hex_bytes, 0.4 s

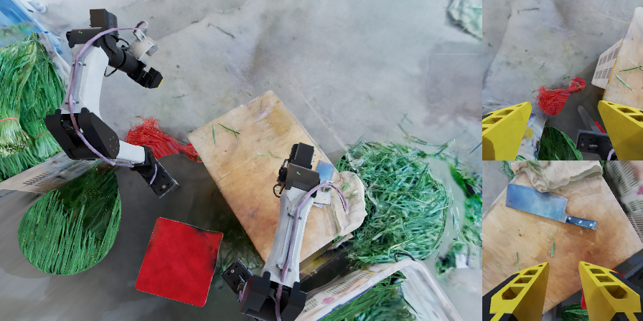R 169 754 108, 23 97 -2, -10 0 -99, 42. L -312 699 513, 27 91 32, 78 -1 -62, 93. Camera 898, 0 96 28, 100 0 0

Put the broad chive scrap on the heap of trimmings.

6C47199D679279C97E999800800800800800800000
